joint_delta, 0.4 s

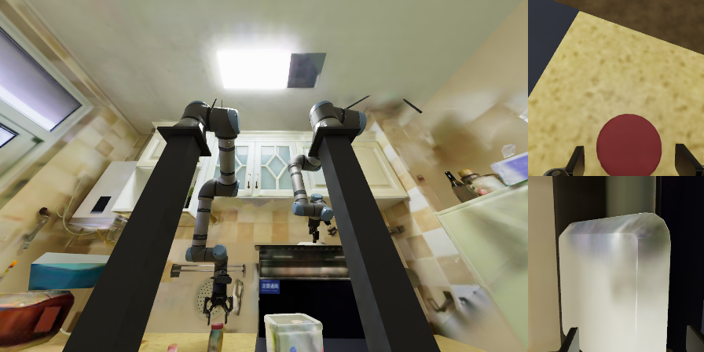R joints -79 -171 -107 57 82 96, 656 -354 524, 76 0 -65, -65 0 -76, 87. L joints -84 -202 -51 -40 83 164, 501 193 122, -39 -17 -91, -41 91 0, 76. Camera -459 -25 305, 83 1 55, 0 -100 0

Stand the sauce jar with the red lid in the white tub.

R500500500500500500501 L498484513503499498460
